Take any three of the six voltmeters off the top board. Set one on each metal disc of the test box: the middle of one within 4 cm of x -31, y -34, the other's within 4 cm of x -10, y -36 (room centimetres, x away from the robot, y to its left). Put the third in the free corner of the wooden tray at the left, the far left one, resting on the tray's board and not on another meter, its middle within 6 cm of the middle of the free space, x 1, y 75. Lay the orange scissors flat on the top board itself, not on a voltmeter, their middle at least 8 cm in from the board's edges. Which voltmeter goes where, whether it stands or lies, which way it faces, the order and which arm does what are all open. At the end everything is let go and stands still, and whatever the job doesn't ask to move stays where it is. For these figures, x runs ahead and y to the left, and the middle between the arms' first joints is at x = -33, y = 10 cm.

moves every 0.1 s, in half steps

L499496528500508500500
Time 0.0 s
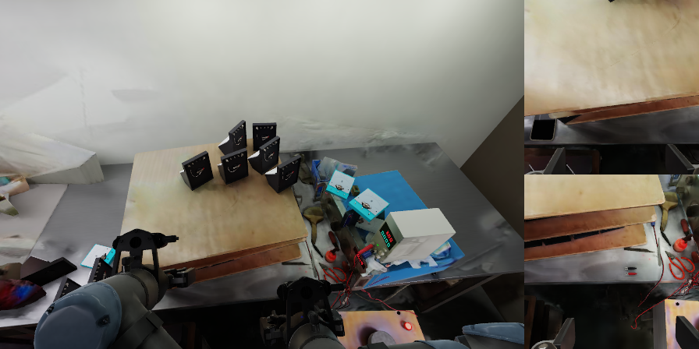C548 R517646284497587549600498509087 L444641303491587549599503512088

L500492556498516500500
L500484607498532500500
L500478647496544498500
R514498502498498500500 L500474683496554498500
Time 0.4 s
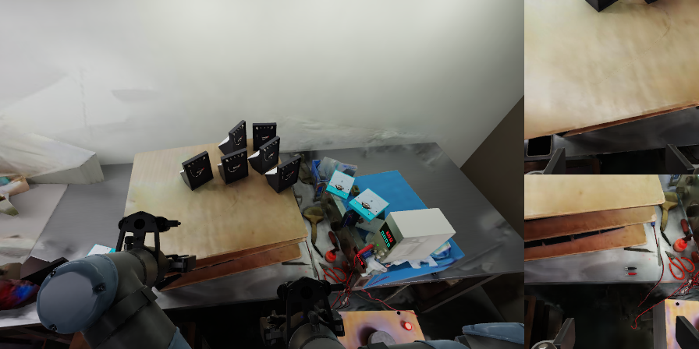C548 R517646284497587549600498509087 L444639313497587549600503501088

R531498505496494500500 L500472707496560498500
R547500509494490501500 L500472721494564501500
R558506514492488499500 L501474727494566501500
R560514518490486499500 L501474731494566501500
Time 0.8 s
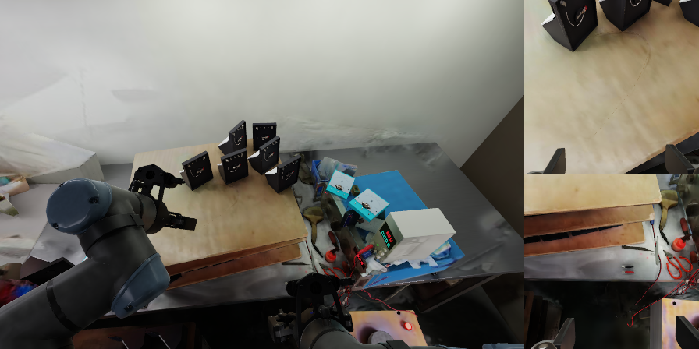C548 R522646285496588547599498512087 L444635339509588546597503475088

R560524520490484499500 L501476731494568501500
R557536524490484499500 L503486731494568501500
R553548526490482499500 L505494733494568501500
R552570535488478497500 L506504725494566501500
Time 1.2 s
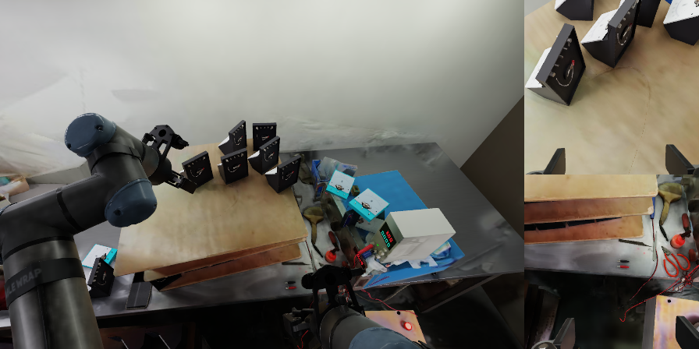C548 R529650287493591542598498519087 L444632367521590539586502449088

R551590539486476498500 L508512718494564503500
R546628549483472496500 L508516680496554502500
R541660558481468496500 L506516646498544502500
R535686567479466494500 L505514602498532500500
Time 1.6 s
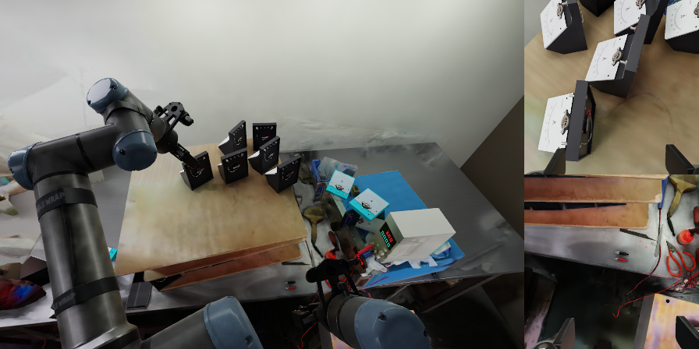C548 R534664293491593534595498530087 L444633389528591532572502430088

R532702571477464492500 L504512570498522500500
R539708576477464492500 L503508542498514500500
R547710581477462490500 L503506524500508500500
R562706588477462490500 L503504512
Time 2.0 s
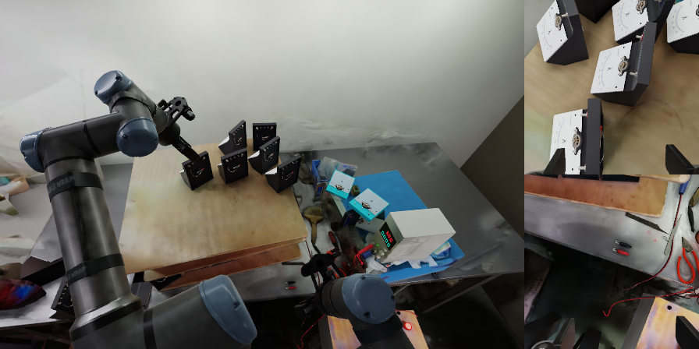C548 R538688302490597524590498544087 L444634396530591529567502425088

R573700595477462490500 L503502506
R587692599479462488500
R598684604479462488500
R608674609478462486500
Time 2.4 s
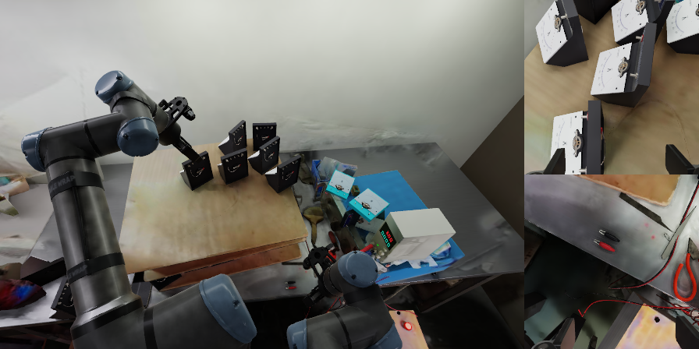C548 R547711314492599513581499558087 L445635396531591529566502425088

R617666614478462486500
R619650614482464486500
R619636610482466486500
R603612593487472487500
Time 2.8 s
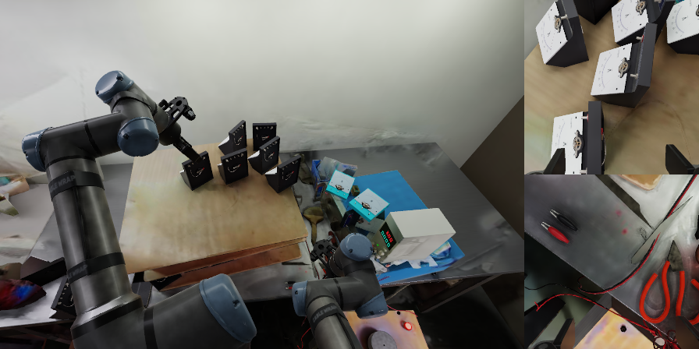C548 R561729327496600504572500570087 L445635396531591529566502425088

R589592579489478489500
R562562554493484493500
R540540534496490496500
R522522520498494498500
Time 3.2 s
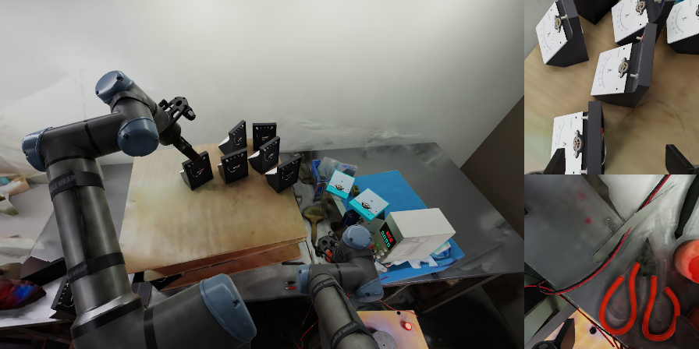C548 R569738335500600500566500575087 L445635396531591529566502425088

R511510511
R507504505
R502502504
hold
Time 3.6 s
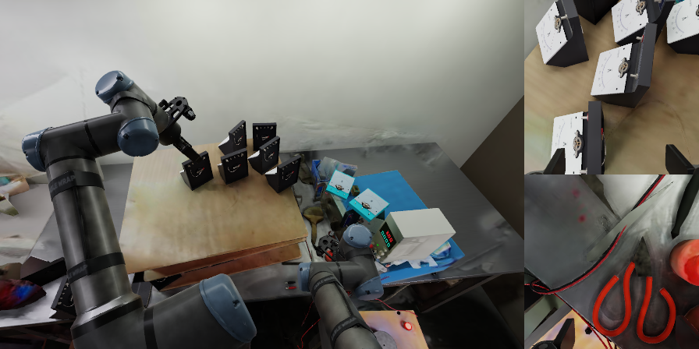C548 R570739336500600500565500576087 L445635396531591529566502425088

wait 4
R497514510 L495516513
R496530523 L492530523
R495548529 L490556533
R494560533 L488580538498502500500
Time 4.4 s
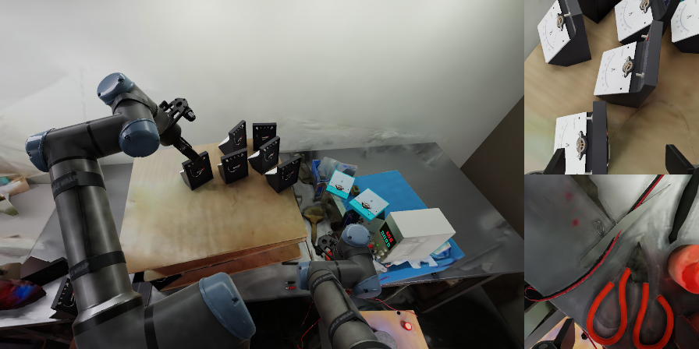C548 R570742338500600500565500576087 L444637398531591529566502425088

R495560527 L491584531
R496556519 L494582523
R499544508500490500500 L498562514500502500460
R502532498500482500500 L499544508500502500460
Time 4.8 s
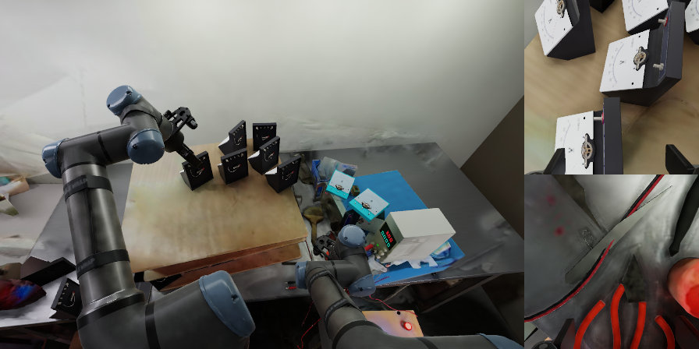C548 R570748341500600500565500576087 L443647402531591528566501425087

R505520489500474500500 L500526504500500500460
R506514483500468500500 L500510500
R506508485500472500500 L502504500500500500460
R507504487500478500500 L502500500500500500460
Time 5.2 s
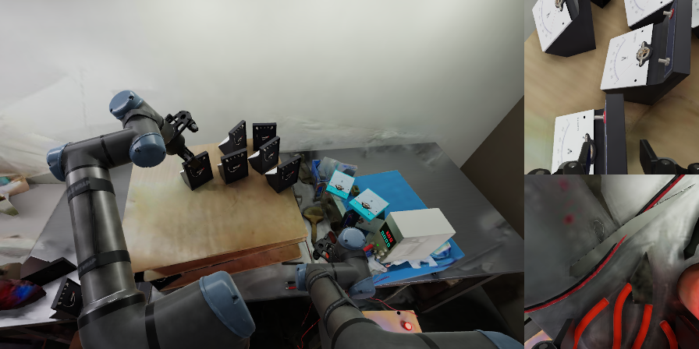C548 R570750339500600500556500583087 L443649402531591528566501425047

R505502491500486500500 L502498500500500500460
R503500494500492500500 L502498500502500500460
R502500496500496500460 L500498500502500500465
R502500496500498500460 L500498500502500500479
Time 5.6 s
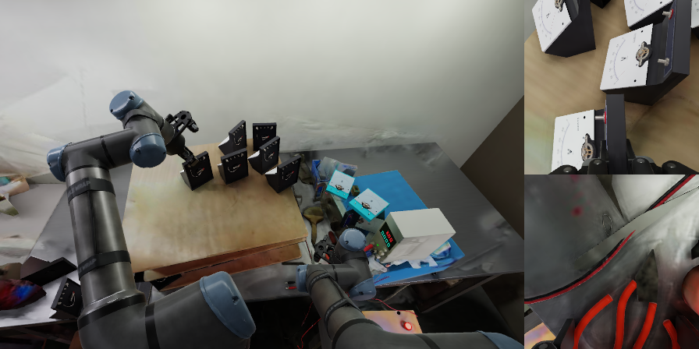C548 R570750339500600500552500586087 L443649402531591528566501425016

R500500498500498500460 L502480496500500500484
L501462490500500500484
R500484498500500500460 L503444472500500500484
R500470500500500500460 L503430457
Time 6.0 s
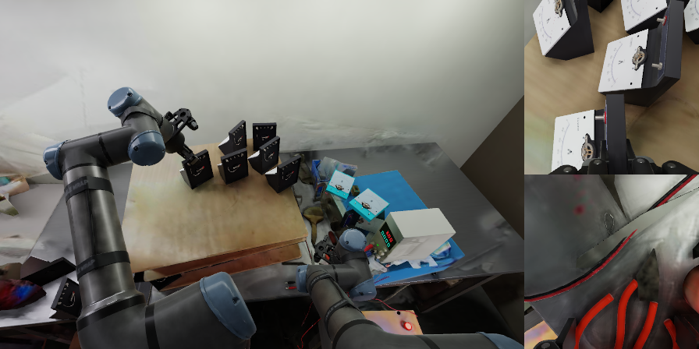C548 R571750338500600500551500586085 L444646400531591529566501425016

R492450497500500500460 L503436453498500498490
R485434496 L503444457
R481434496 L503464470
R477440496 L500478480
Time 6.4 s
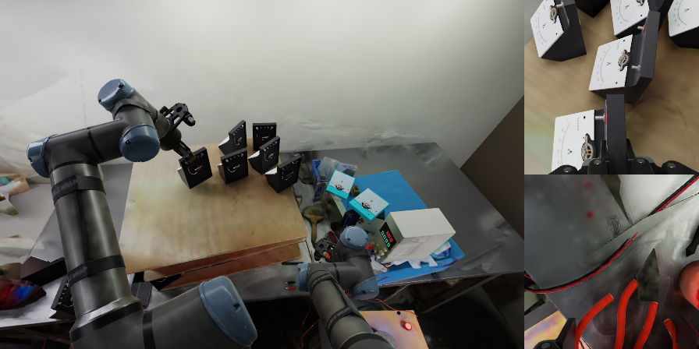C548 R569743338500600500551500586085 L444639396532591528566500425016

R484458498 L499488490
R488472499 L497494494
R492484501 L498496498
R496492502
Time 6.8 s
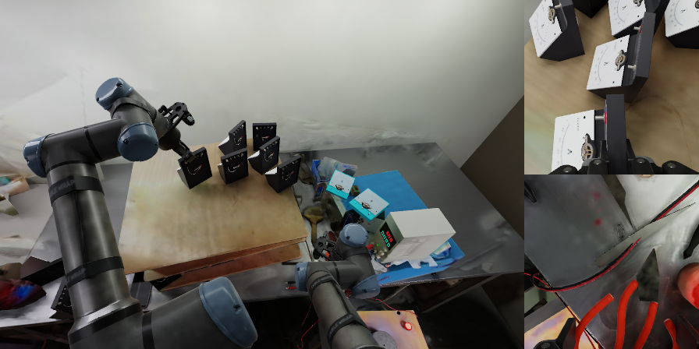C548 R568740337500600500551500586085 L444638395532591528566500425016

R496496504
R498496504
R498498504
hold
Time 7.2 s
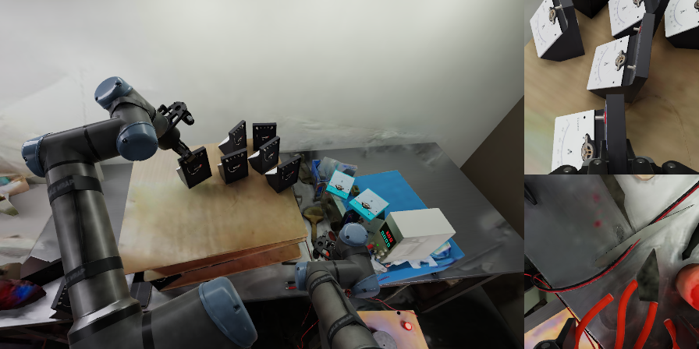C548 R568739337500600500551500586085 L444637394532591528566500425016

hold
hold
hold
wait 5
R502472496 L475494477500496500490
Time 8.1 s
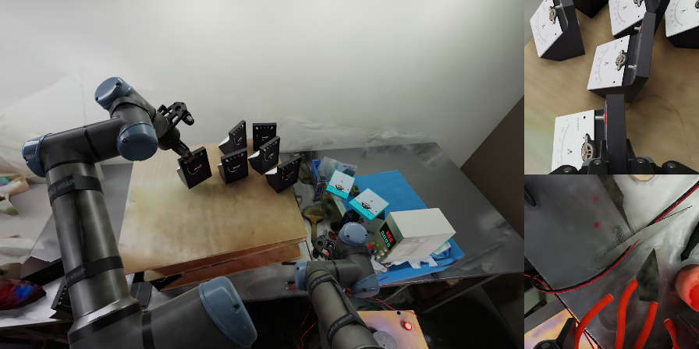C548 R568739338500600500551500586085 L444638395532591528566500425016

R501442494 L449488455500492500490
R503392490 L411480421500486500490
R503348490 L382472396502482502490
R499312490 L362470374502476502490
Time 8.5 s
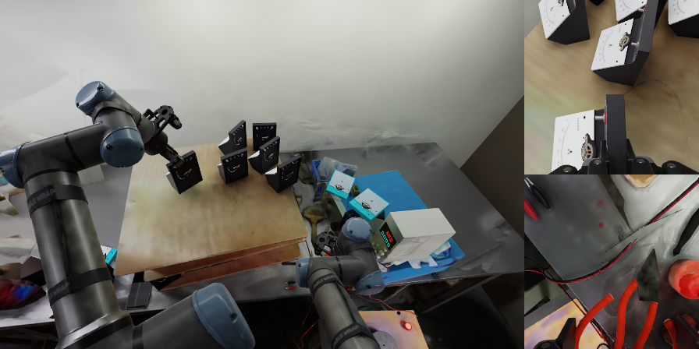C548 R568729337500600500551500586085 L435637387530591529569500428016

R495290490 L348472360502474502490
R485276494 L341476348500472500490
R478270498 L338480343500470500490
R460270506 L339488336500470500490
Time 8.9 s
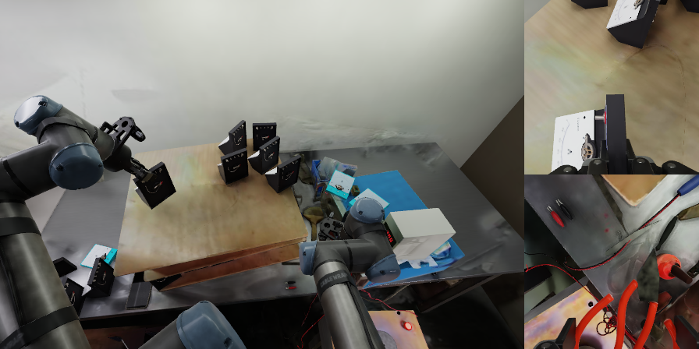C548 R566703336500600500551500586085 L415634370526591533577500436016

R447272514 L341494332500470500490
R423286529 L344504328500470500490
R400300541 L348514325500470500490
R372328558 L356528323502468500490
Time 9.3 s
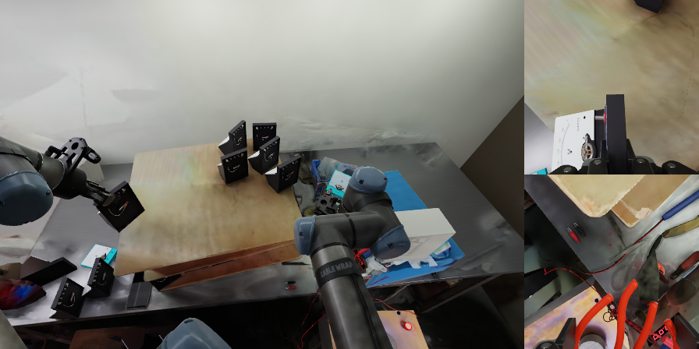C548 R558677340500600500551500586085 L396635350522591535585500447016

R347354571 L364538320502468500490
R326392581 L374554319502468500490
R310420587 L383568316500468500490
R298452588 L398588318500468502490
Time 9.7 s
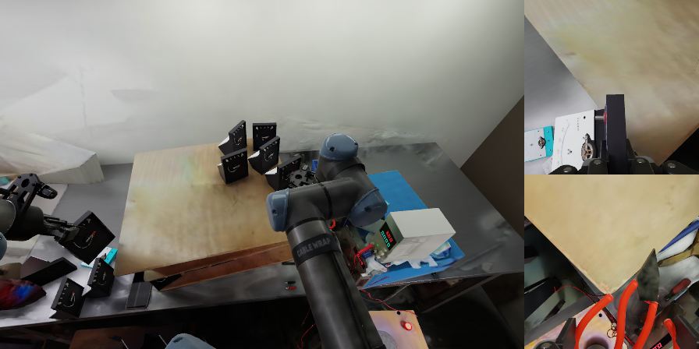C548 R538663349500600500551500586085 L380641328517591538591500458016

R292476589 L412602318500470502490
R294502585 L424620323500470502490
R298522582 L435634328500470500490
R334554566 L440648338500470500490
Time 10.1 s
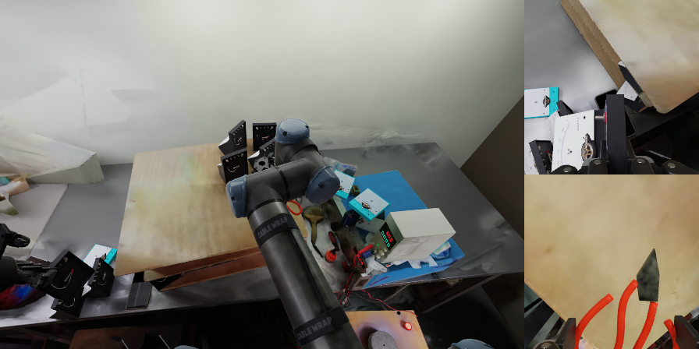C548 R514662360500600500551500586085 L369655307512591540596500470016

R369580551 L443658345500470500490
R413584534 L440670360500470500490
R448582518 L438678372500470500490
R473572509 L434688395500468502490
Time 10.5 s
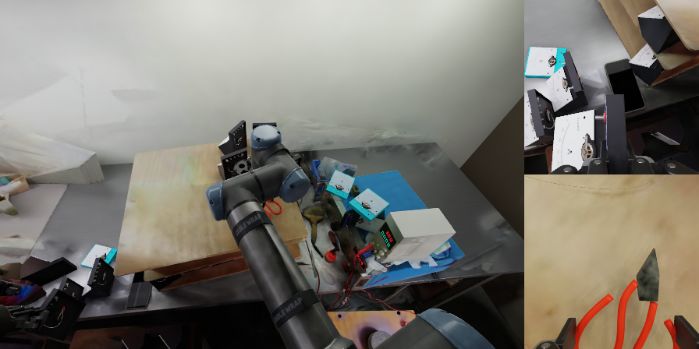C548 R502671365500600500551500586085 L362675290507591541598500483016

R486560504 L432696413500468502490
R494542501 L429706441500468500490
R498526498 L426710466500468500490
R500516498498500498514 L429712492500470500490
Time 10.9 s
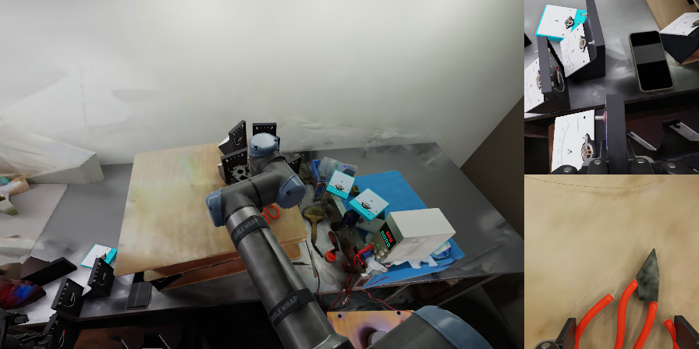C548 R500677365500600500551500586085 L353700282501591542600501496016

R500508498 L431710512500472500490
R500506500 L440706521500476500490
L450702524500480500490
L464694522500486500490
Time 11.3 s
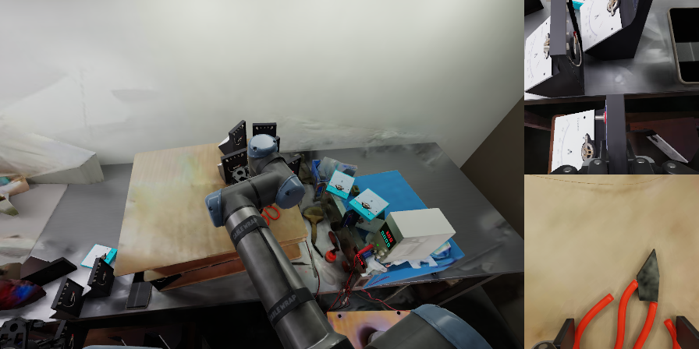C548 R501678365501600499551500586087 L345725283497591542600501506016

L474688517500490500490
L485680512500494500490
L491674507
L496654504
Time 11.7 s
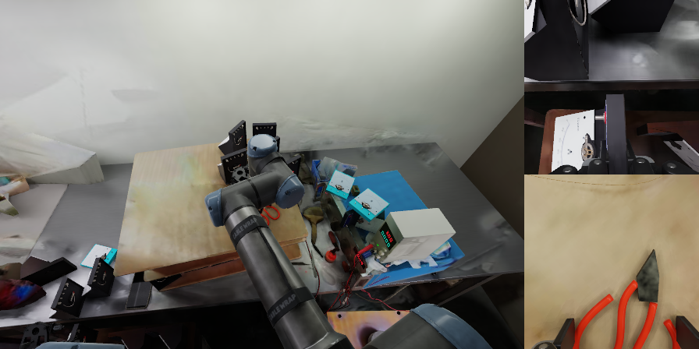C548 R501678365501600499551500586087 L342747285495591542600501510016

L500634502
L500604502
L502580502
L500556502
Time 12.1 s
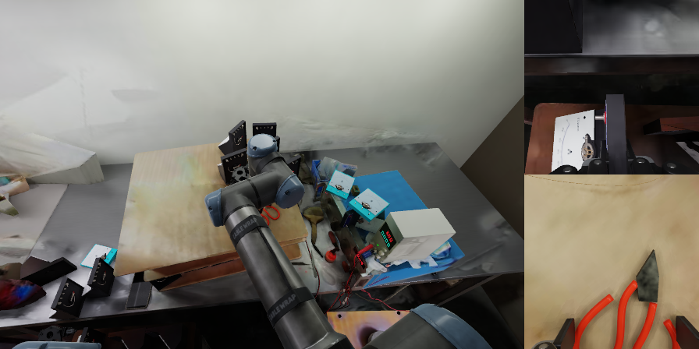C548 R500678365501600499551500586087 L342761285495591542600501510016

L500538502
L500522502
L500512502
L500506500500500500536
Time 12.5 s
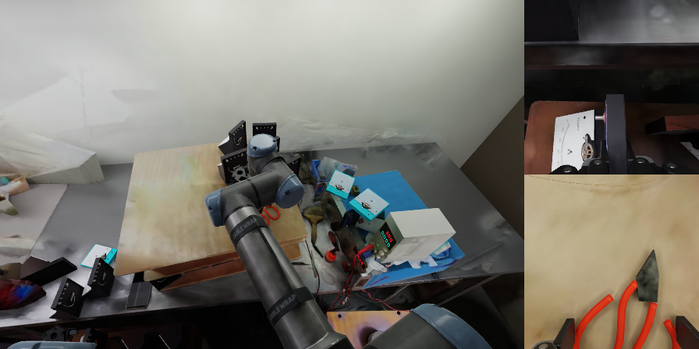C548 R500678365501600499551500586087 L342764285495591542600501510016

L500504500500500500536
L500502500500500500536
L500502500500500500536
L500500500500500500526
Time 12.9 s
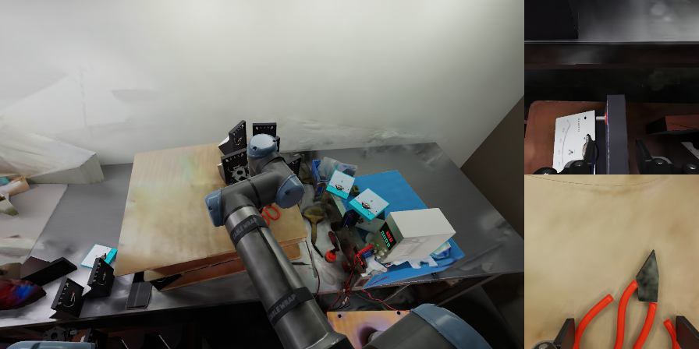C548 R500678365501600499551500586087 L342764285495591542600501510046

L500500500500500500512
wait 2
R500480498 L500480500
R500460498 L500458500
R500420496502512502500 L500414500
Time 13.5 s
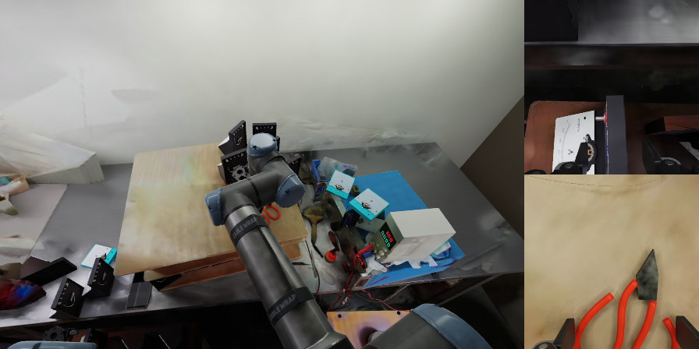C548 R501676365501600499551500586087 L343763285496591542600500510052

R502386496502524504500 L500376500
R503380494505544506500 L498348500500500500536
R507382493505562508500 L498332500500500500536
R514396498507576507500 L500348500500500500536
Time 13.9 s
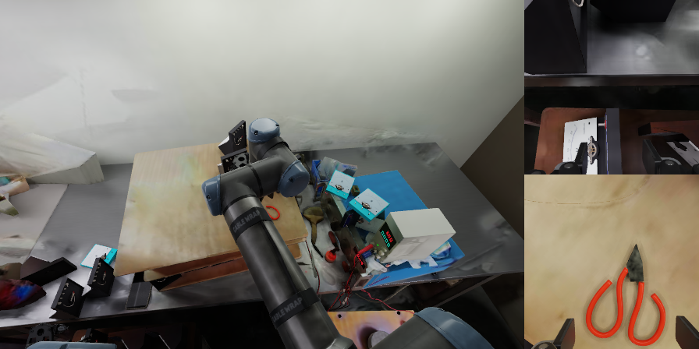C548 R501663365499600501564500577087 L342747285496591542600500510059

R519408504507584509500 L500368500500500502536
R524418516509588509500 L500404500500500502522
R529424523511590509500 L500434500500500502507
R532428533511590507500 L498458500
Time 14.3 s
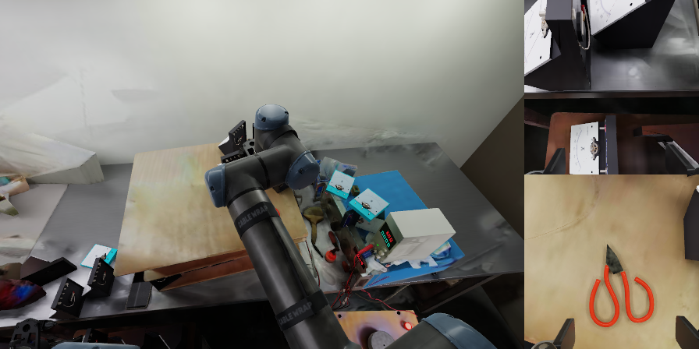C548 R503653366497600505587500550087 L343734285495591542600500510087

R536432538511590505500 L498476500
R539434546513590505500 L498486500
R542438550512590503500 L498490500
R542444554512590503500 L498494500
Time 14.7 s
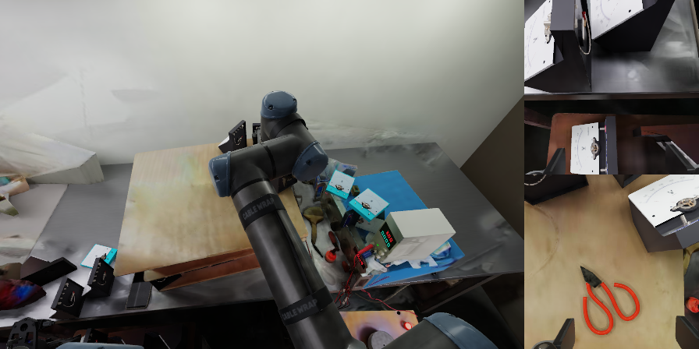C548 R507645371498599511599501514087 L343733285495591542600501510087

R544446556512592501500 L498494500
R546452557512592501500 L498496500
R549456559512592499500
R551464559512592497500
